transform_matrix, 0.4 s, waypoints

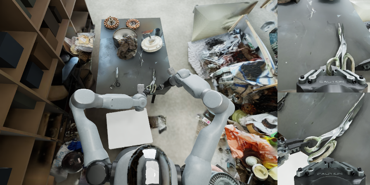R 587 -80 24, 3 50 -87, 58 -71 -39, 0. L 582 1 32, 63 -17 -76, -3 -98 19, 12. Camera 65 36 1211, 38 2 -92, 6 -100 0
right matrix: 0.813 0.582 0.026 0.587 0.494 -0.712 0.500 -0.080 0.310 -0.393 -0.866 0.024; gripper: 0.000
left matrix: 0.774 -0.033 0.632 0.582 0.097 -0.980 -0.171 0.001 0.625 0.194 -0.756 0.032; gripper: 0.012

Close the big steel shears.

right matrix: 0.810 0.586 0.010 0.586 0.505 -0.706 0.497 -0.068 0.298 -0.398 -0.868 0.024
left matrix: 0.774 -0.034 0.633 0.582 0.096 -0.981 -0.170 0.001 0.626 0.192 -0.755 0.032; gripper: 0.000
